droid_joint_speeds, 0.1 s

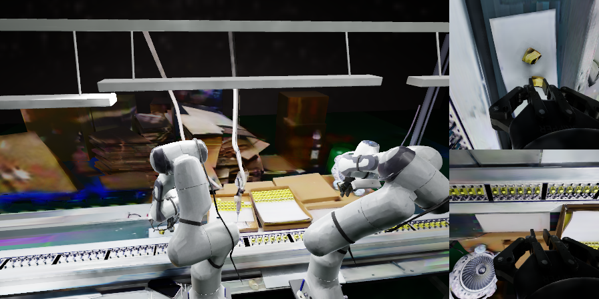R joints 29 -37 -71 -144 -37 136 -16, 380 -529 364, 26 0 -97, 0 100 0, 24. L joints 20 31 -3 -133 -15 172 124, 516 407 116, 16 0 -99, 99 -5 16, 24. Camera -672 244 1124, 91 -11 -40, -12 -99 0

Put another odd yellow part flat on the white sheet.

[0.00, 0.00, 0.00, 0.00, 0.00, 0.00, 0.00, 0.73, 0.00, 0.01, 0.00, 0.01, 0.00, 0.00, 0.00, 1.00]
